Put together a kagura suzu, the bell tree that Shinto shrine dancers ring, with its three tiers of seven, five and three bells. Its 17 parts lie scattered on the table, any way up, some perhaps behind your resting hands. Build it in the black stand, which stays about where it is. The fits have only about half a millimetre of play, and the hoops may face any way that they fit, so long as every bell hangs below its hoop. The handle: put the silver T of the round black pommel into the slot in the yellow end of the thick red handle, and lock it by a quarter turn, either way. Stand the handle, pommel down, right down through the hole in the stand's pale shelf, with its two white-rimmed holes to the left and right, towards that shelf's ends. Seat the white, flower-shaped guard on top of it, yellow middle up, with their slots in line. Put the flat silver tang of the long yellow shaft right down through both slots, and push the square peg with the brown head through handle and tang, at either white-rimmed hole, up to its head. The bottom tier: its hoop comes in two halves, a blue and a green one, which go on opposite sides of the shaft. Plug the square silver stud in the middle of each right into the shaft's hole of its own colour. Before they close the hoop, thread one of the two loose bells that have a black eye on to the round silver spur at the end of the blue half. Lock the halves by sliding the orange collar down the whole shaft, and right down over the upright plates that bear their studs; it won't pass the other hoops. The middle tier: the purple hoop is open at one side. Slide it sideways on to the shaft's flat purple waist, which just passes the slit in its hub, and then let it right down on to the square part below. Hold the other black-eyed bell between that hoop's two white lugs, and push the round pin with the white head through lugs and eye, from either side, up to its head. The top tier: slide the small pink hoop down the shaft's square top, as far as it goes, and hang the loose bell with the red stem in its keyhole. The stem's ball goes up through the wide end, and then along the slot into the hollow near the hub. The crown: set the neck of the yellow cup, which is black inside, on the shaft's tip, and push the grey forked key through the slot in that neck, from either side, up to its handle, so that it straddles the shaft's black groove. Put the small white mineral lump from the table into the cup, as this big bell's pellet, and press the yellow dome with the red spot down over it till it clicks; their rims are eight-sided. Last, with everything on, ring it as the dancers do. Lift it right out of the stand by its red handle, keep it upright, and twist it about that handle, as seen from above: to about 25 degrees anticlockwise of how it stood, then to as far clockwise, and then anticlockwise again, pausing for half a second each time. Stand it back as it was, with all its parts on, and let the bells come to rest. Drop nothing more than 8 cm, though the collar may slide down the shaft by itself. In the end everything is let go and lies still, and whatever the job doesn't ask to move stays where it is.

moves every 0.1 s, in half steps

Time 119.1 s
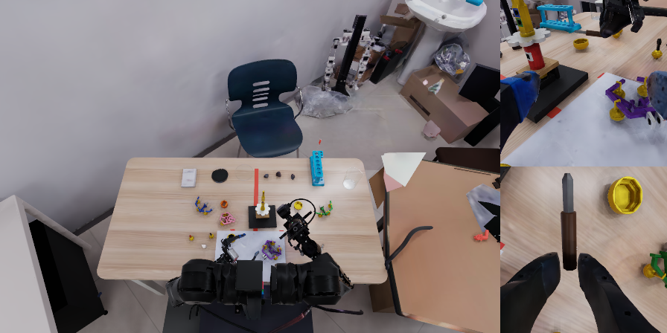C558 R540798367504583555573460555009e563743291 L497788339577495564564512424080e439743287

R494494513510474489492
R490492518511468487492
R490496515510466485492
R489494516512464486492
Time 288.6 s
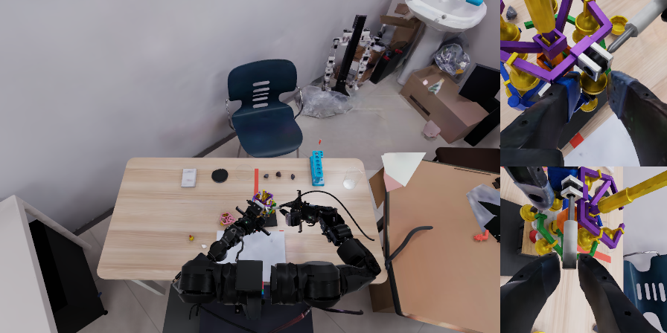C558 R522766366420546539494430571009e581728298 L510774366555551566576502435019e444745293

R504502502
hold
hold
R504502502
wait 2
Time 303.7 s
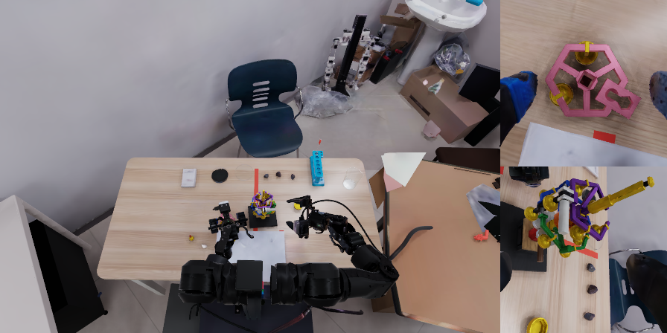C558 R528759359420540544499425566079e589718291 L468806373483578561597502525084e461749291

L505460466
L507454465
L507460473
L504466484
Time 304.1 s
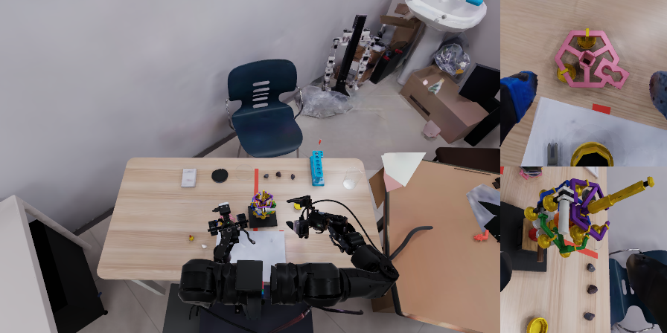C558 R528759359420540544499425566079e589718291 L470797368483577561597502525084e459749286

L502472487
L501486490
L499494494e514502489
L500498493e517502490
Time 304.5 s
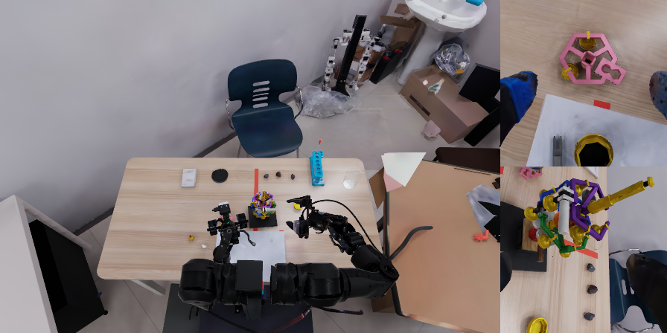C558 R528759359420540544499425566079e589718291 L469794367482577562597503524084e458749284

L504498491
L502490492
L501484490
L500490493
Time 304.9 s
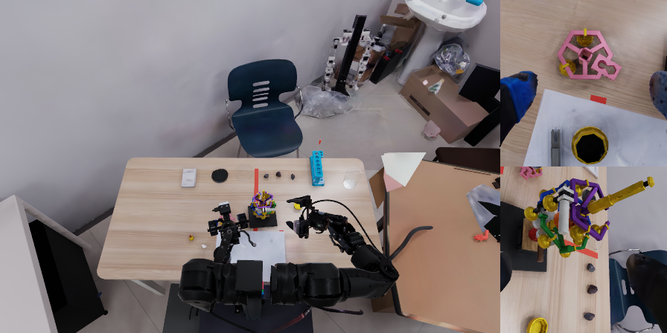C558 R528759359420540544499425566079e589718291 L470792366483577561597501525084e459749283

L500498496
L497502495
L497502495
L498502497e510500494
L498504497e513500495
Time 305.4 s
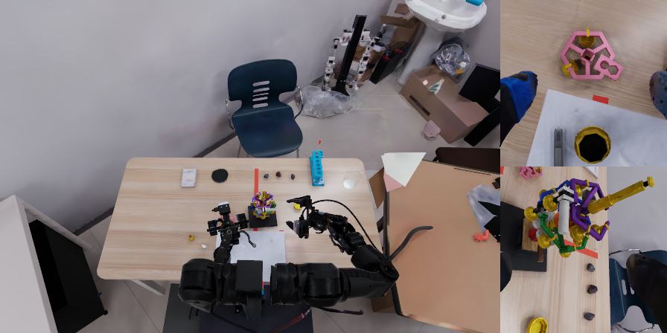C558 R528759359420540544499425566079e589718291 L470792366483577561597502525084e460749283

L503506501
L502508503
L502512508
L501514509
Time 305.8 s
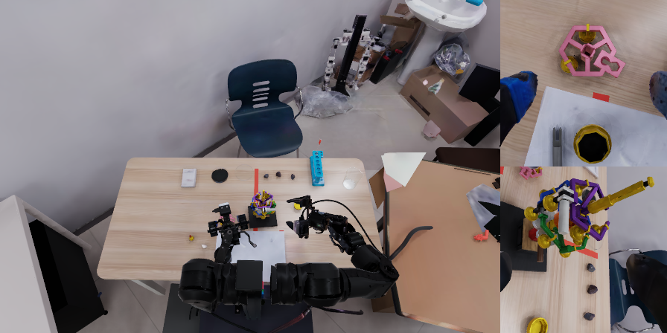C558 R528759359420540544499425566079e589718291 L470794365482578560597503525084e461749283

L499514510
L499512510
L501514509
L501510509
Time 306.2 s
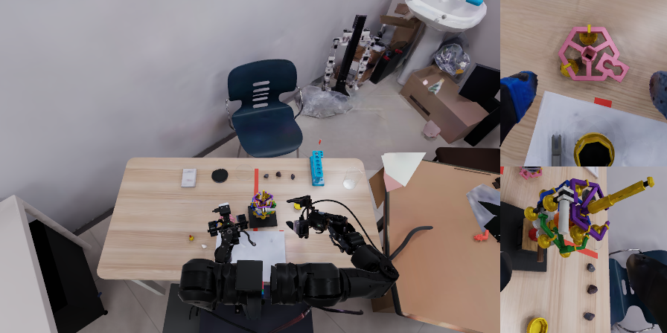C558 R528759359420540544499425566079e589718291 L469797366482578560597503525084e461749284

L501504506
L501500506
L503498505
L503498505
L503498505
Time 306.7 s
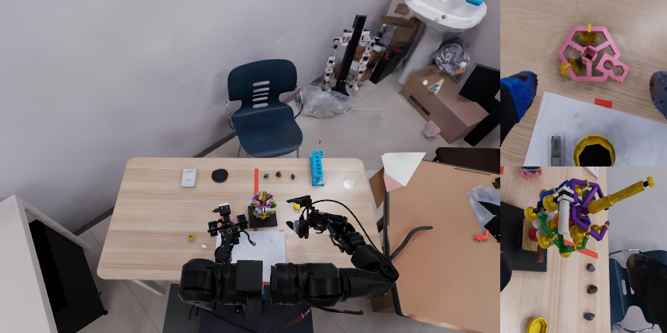C558 R528759359420540544499425566079e589718291 L469797367482578560597503525084e461749284

L503498505
L500498504
hold
hold
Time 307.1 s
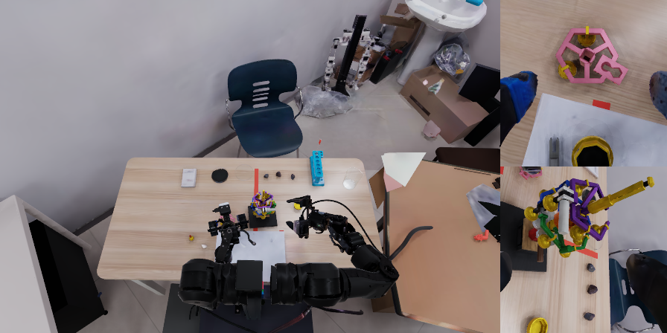C558 R528759359420540544499425566079e589718291 L470797367483578561597502525084e462749284

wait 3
L498502501
hold
L498504501
L499510505
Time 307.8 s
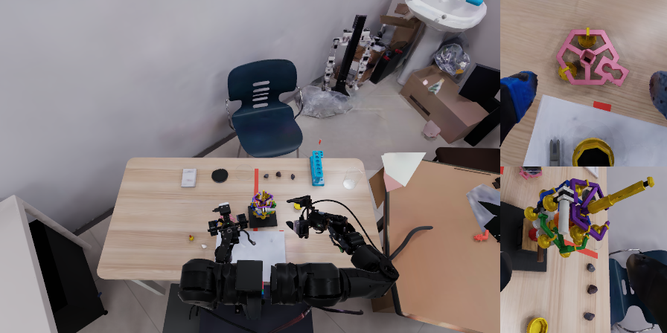C558 R528759359420540544499425566079e589718291 L469798368482577561597503524084e462749285

L496518509
L496526512501500497500
L494528513
L495524510e490498518
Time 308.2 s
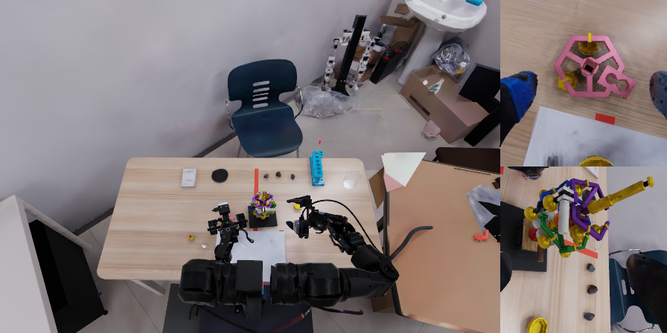C558 R528759359420540544499425566079e589718291 L469802370484577561597501525084e462749287

L497514507e487498513
L494510506
L495512508
L496512509
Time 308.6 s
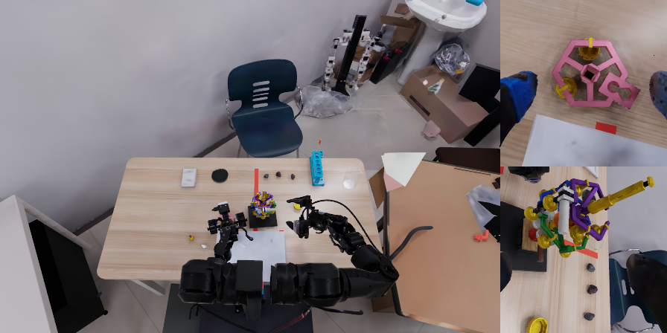C558 R528759359420540544499425566079e589718291 L468804372483577561597501525084e461749290

L498512508
L498514508
L499512505
L499506503500500500460
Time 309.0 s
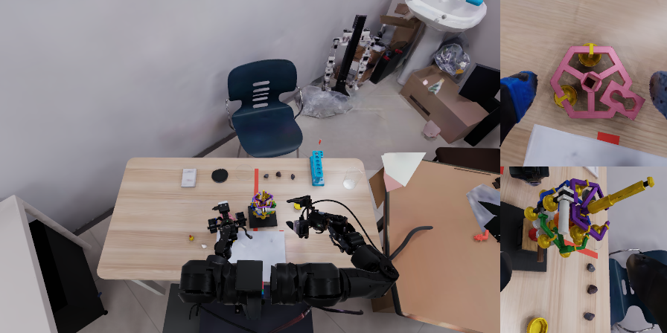C558 R528759359420540544499425566079e589718291 L468806373483577561597502524077e461749292

L500502500500500500460e489498504
L502500499499500498460e488498503
L497500499498502501460
L497500499500500500460
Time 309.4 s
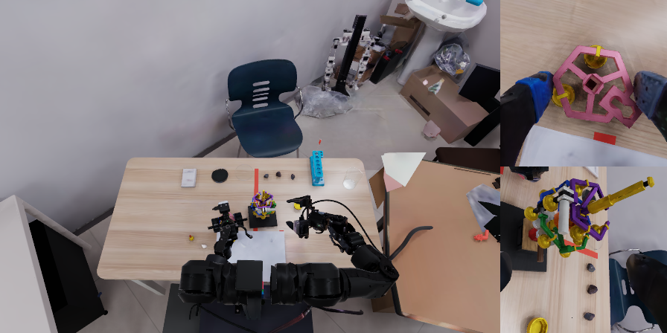C558 R528759359420540544499425566079e589718291 L468806373484577562597501524060e461749292

L499500498500500500460
hold
hold
hold
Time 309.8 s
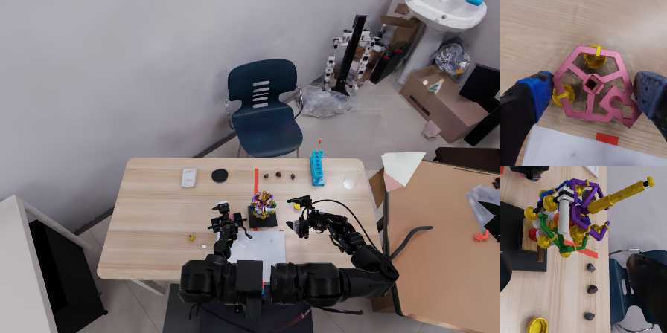C558 R528759359420540544499425566079e589718291 L468806373484577562597501524060e460749292

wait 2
R494496501503498512500 L499484498
R488494503505498525500 L500468496
R487496505506498529500 L500454500
R484496505507498531500 L500454500
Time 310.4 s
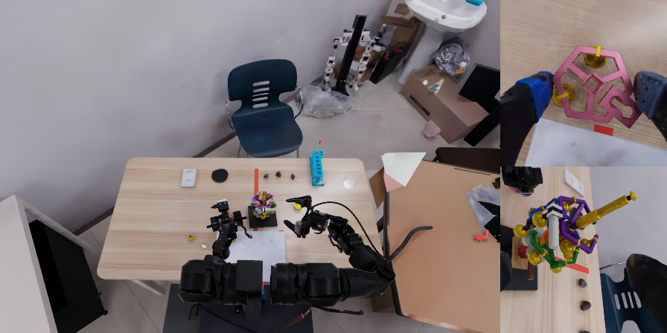C558 R526756359413525543509422562079e587721291 L468800373484578561597500525060e458749291

R488494507508498528500 L509442504501508502490
R490496506505498525500 L518430503501514502490
R491496508505500520500 L520434507503514501490
R491494508506500517500 L521432508504514500490e499500503
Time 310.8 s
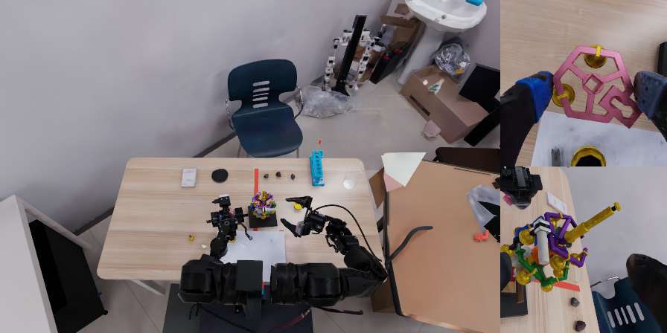C558 R524755360410509543520422559079e584726293 L471789372489579561599501517060e455748291

R490492506506498517500 L524430509504518500490e501500506
R492492507507498519500 L527422514506518499490
R495494508504500514500 L519446512504512500490
R497498507501500506500 L517442513505514501490
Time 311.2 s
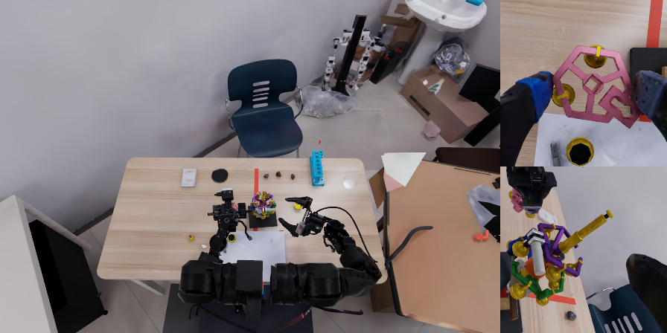C558 R523755360409499542527423558079e581729294 L475778373496578562600500507060e454748293

R498498504 L524438504501518502490
R498498504 L522434510504516500490
R497498502 L515454510505510501490
R497498502 L509474504503508501490
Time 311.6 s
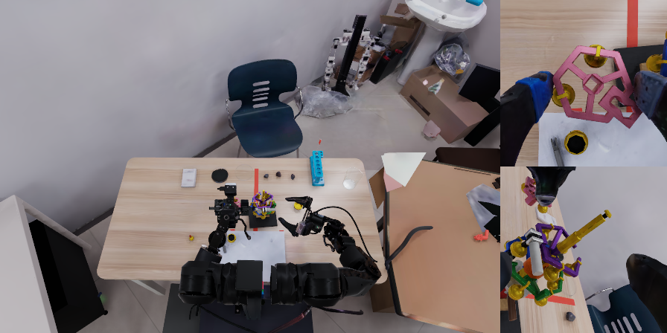C558 R523754361409499542527423557079e581729294 L479769374501578563600500498060e453747297

R497498502 L509476504503508501490
L506474506503506501490
L517456506503514501490
L529436506503522501490
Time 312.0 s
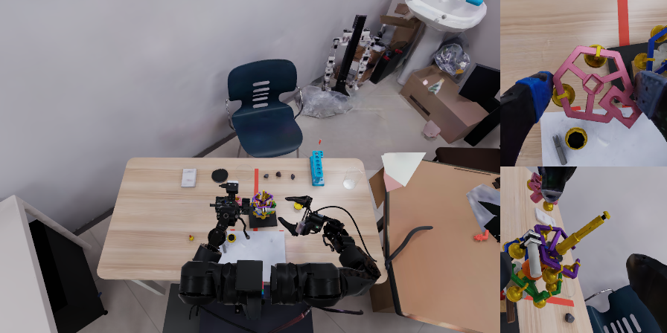C558 R523754361409498542528423557079e581729294 L481763374505578562600501491060e453746300

L533426508504522500490
L536428509504524500490
L539430507504526500490
L536432509506526499490e453454566
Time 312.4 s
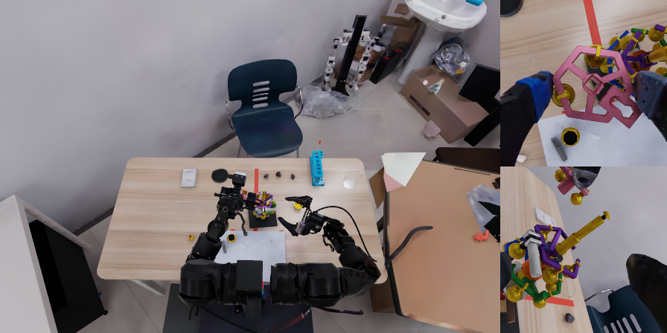C558 R523754361409498542528423557079e581729294 L489750374518578561596499473060e452742309

L537436511504528500490
L538438512505530504490
L529456510504522502490e478454546
L521472508504518502490
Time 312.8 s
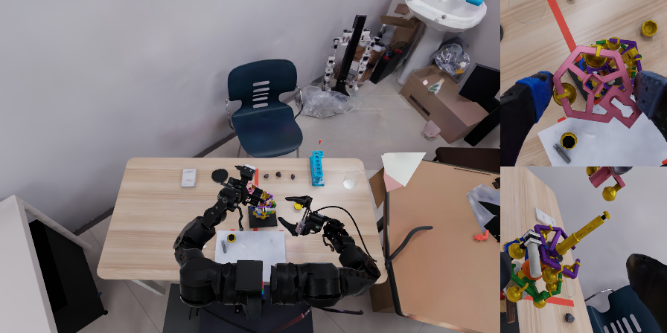C558 R523754361409498542528423557079e581729294 L496740375528577557590500456060e445732320

L526476508503522501490
L526478508503518501490
L514484508502508499490e485470518
L509492504502506499490e477468516
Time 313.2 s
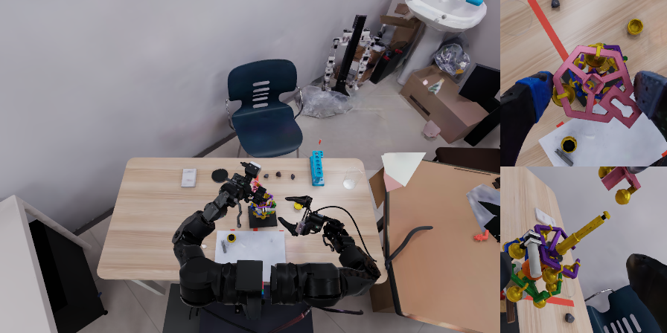C558 R523754361409498542528423557079e581729294 L500738375535577554584499446060e444728324

L504490507504504502490
L526482508503518501490
L542476508502530499490
L533480508502522499490e498464524
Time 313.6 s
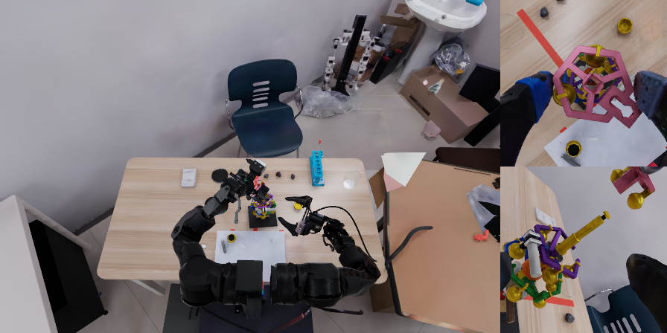C558 R523754361409498542528423557079e581729294 L505735375542577549576500435060e444724327

L524486509503516501490e489462521
L518490510504516502490
L515492510504510500490
L508498505
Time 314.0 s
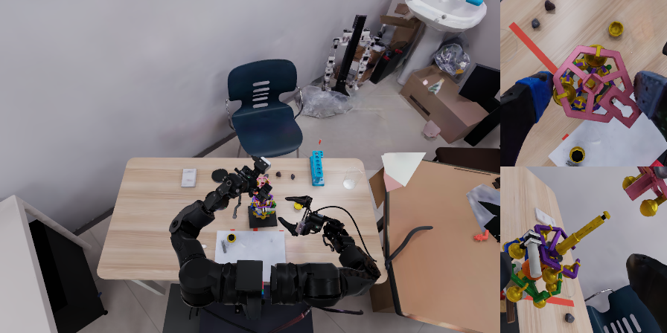C558 R523754361409498542528423557079e581729294 L508734377545577546571501430060e443720329

L505504501500502500490e489482504
L503506501e484480505
L494510506
L495512508
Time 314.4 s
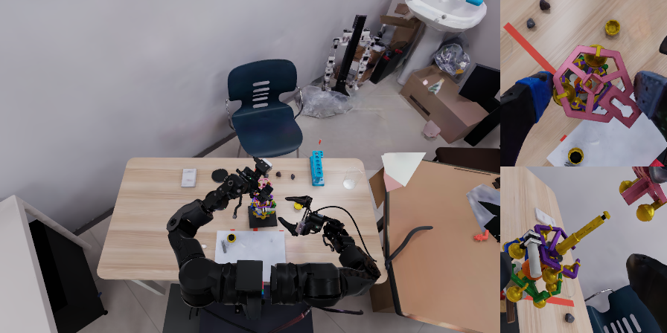C558 R523754361409498542528423557079e581729294 L509735376546577545570500428060e442718329

L499512505
L499516503
L498518504e490494499
L498516504e488492500
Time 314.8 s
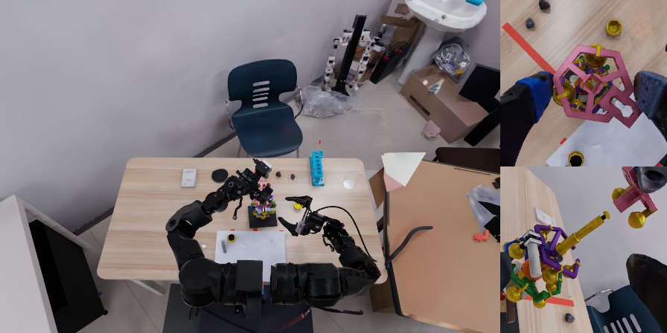C558 R523754361409498542528423557079e581729294 L509739376546577545570500428060e441718329

L495508503
L500496504
L500494504
L500494504
L502494503
L502494503
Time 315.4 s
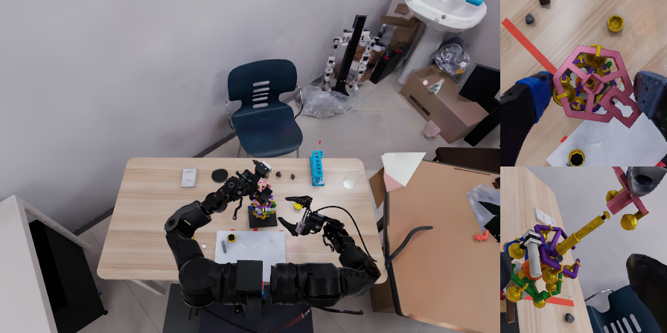C558 R523754361409498542528423557079e581729294 L508740376545577545570500428060e440718329

L502496503
L501496502
hold
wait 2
L501504502500498500490
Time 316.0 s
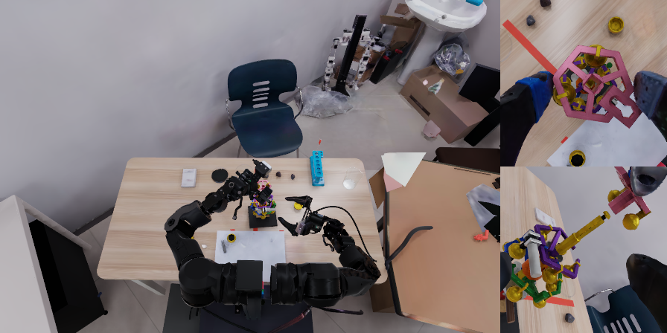C558 R523754361409498542528423557079e581729294 L508740376545577545570501429060e440718329

L503510501498496501490
L502514499
L502514499
L500514500
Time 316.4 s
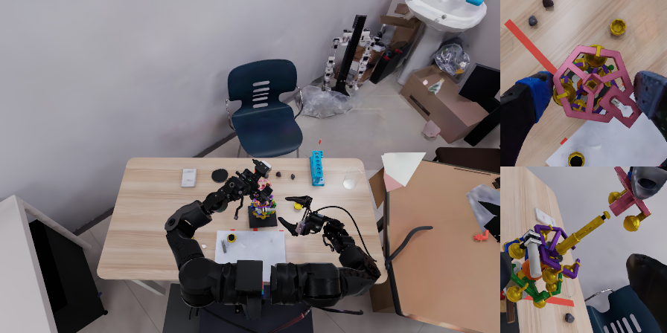C558 R523754361409498542528423557079e581729294 L508740377545576546571500430060e440718329

L502516499
L501514497
L501510497
L501506497
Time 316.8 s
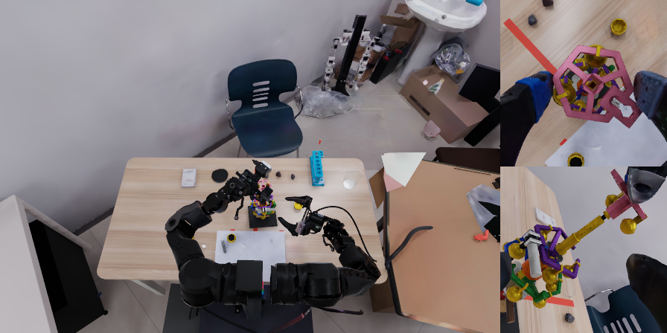C558 R523754361409498542528423557079e581729294 L508741377545577546572500430060e440718329

L501506497
L501506497
L501506497
L501504497
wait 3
L502502499499502503490
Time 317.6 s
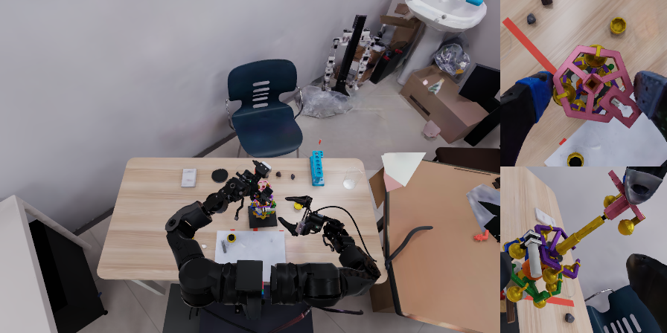C558 R523754361409498542528423557079e581729294 L509742377545577546571500430060e440719328

L501500497499504505490
hold
L501496502
L501496502
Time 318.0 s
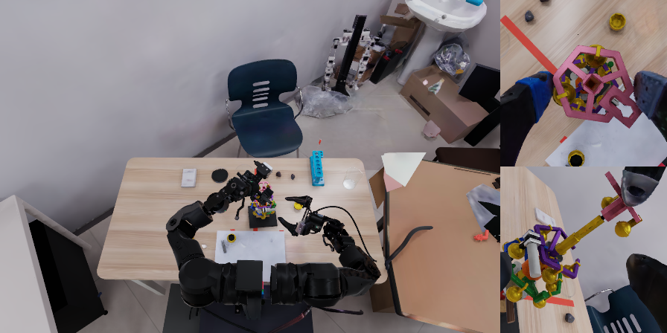C558 R523754361409498542528423557079e581729294 L509742377544578544570501429060e441718329

hold
hold
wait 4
L500508500
L500516500499500498490
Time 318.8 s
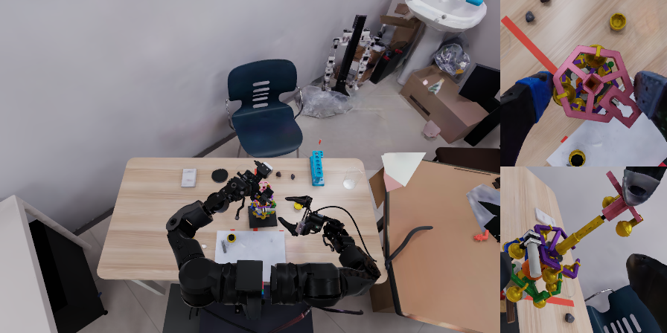C558 R523754361409498542528423557079e581729294 L509742377544578544570501429060e441718329

L498522501
L498522501497502499490
L500520500
L501518502
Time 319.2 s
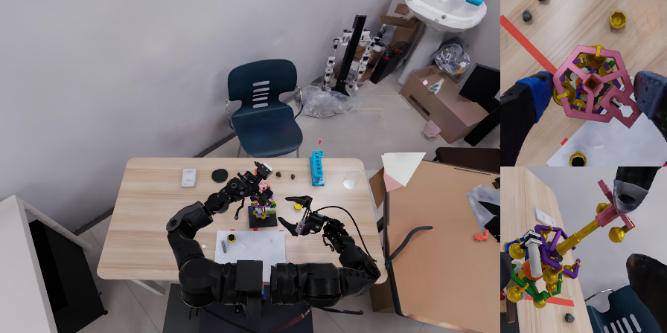C558 R523754361409498542528423557079e581729294 L509745377545578543569501428060e441719328

L500514500
L500514500
L501516502
L500514500
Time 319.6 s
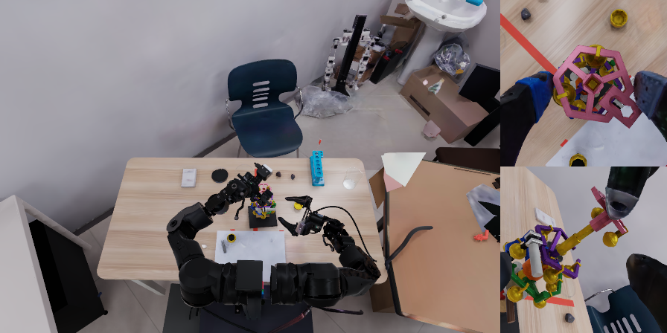C558 R523754361409498542528423557079e581729294 L509747377545578543569500428060e441720328

L500508500
L500504500
hold
hold
L502504499
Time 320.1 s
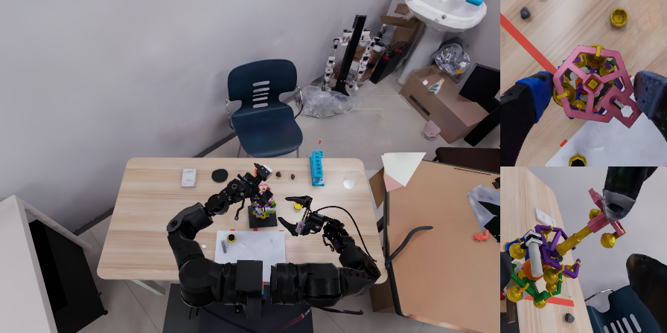C558 R523754361409498542528423557079e581729294 L509748377545578543569500428060e441720328

hold
hold
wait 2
L500506500
L498512501
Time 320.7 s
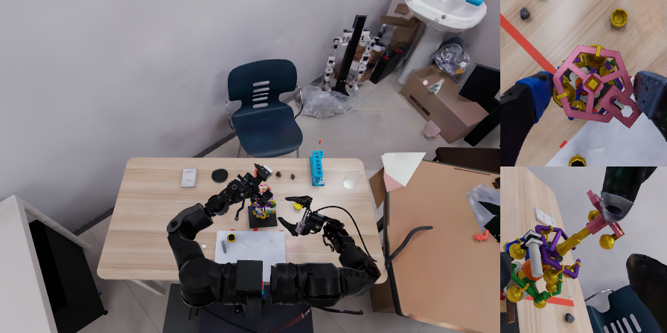C558 R523754361409498542528423557079e581729294 L509749377545578543569500428060e441721327

L498516501
L498516501
L498512501500498500490
L498512501
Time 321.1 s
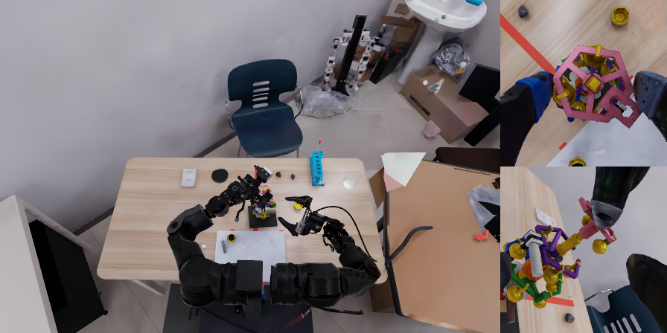C558 R523754361409498542528423557079e581729294 L509751377545578544569500428060e441722327

L498514501
L497512499
L497506499
hold
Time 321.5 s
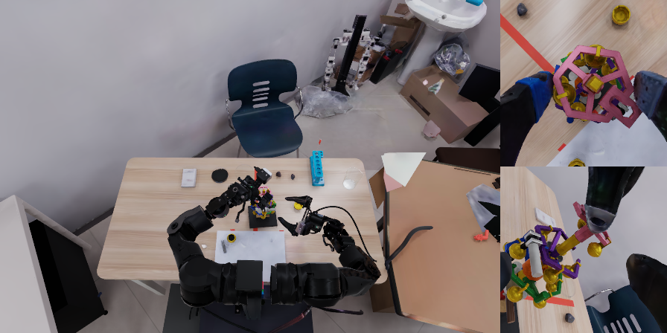C558 R523754361409498542528423557079e581729294 L509753377545578544570500428060e441722326

hold
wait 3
L500500500500498500514
hold
L502500499500500500519
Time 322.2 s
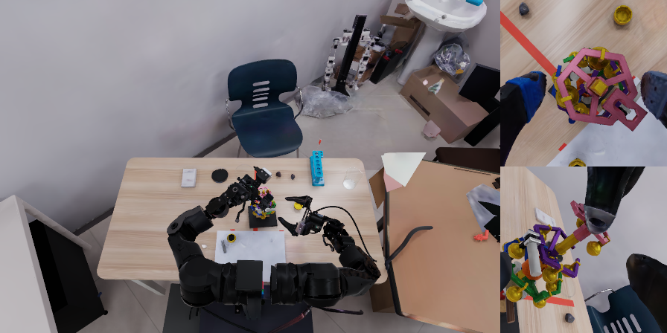C558 R523754361409498542528423557079e581729294 L509753377544578544570500429073e441722326

L502502499500500500509
L502502499500500500505
hold
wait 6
L488476488
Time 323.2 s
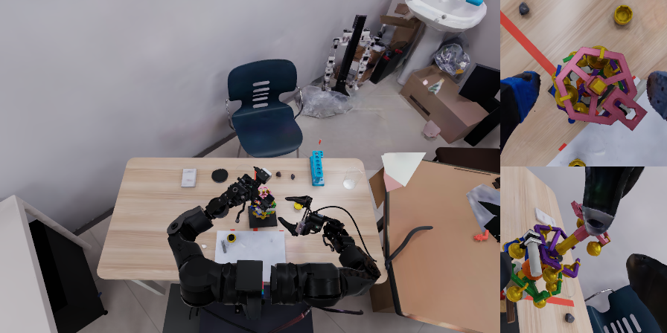C558 R523754361409498542528423557079e581729294 L508753377544578544570501429079e440722326

L476454479
L471464478500500500460
L472482484502500499460
L456502477497498499466
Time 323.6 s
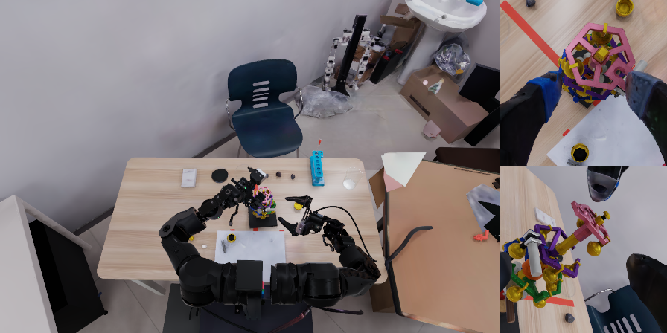C558 R523754361409498542528423557079e581729294 L502749373543579544571501430042e434721323

L440510473496496500485
L434514472497494502495
L438512474499496503500
L439516472498496501500
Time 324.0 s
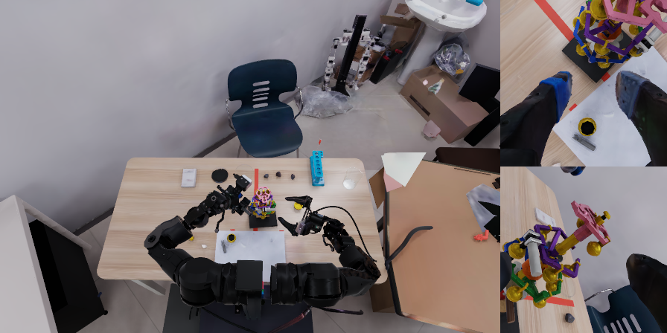C558 R523754361409498542528423557079e581729294 L489752368539581544574500433033e425719315

L455510480
L476506487
L489500493500500500500
L482504490
